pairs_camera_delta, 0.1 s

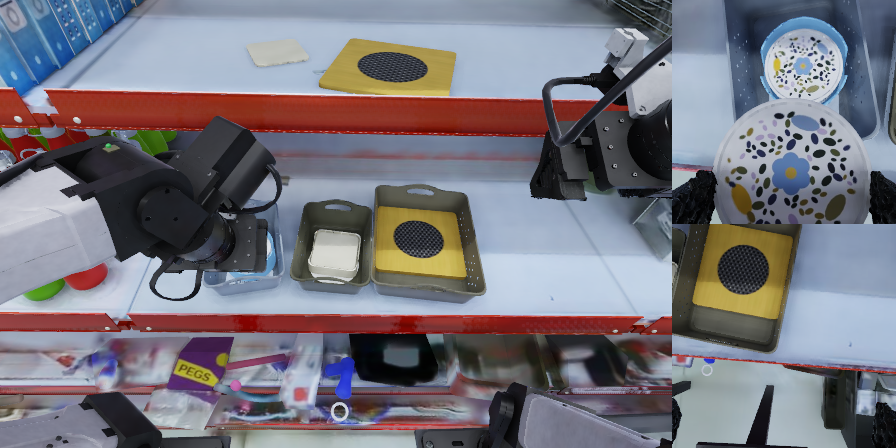R 257 -40 371, -5 24 97, 100 -1 5, 94. L -154 39 496, -11 21 97, 99 1 10, 77. Camera 548, 2 -68 -73

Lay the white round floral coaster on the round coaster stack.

R: position x=+0 y=+0 z=+0 | L: position x=+2 y=-14 z=+1 rotation rx=+4.5 ry=+1.6 rz=-2.1 grip=-5
